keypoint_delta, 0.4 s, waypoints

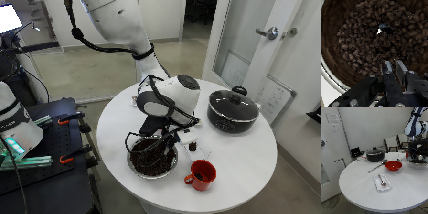R 35 588 410, -16 99 -1, 28 6 96, 13. Camera 658, 2 64 77, 100 -3 0

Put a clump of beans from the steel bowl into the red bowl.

R475486495496501509528502509
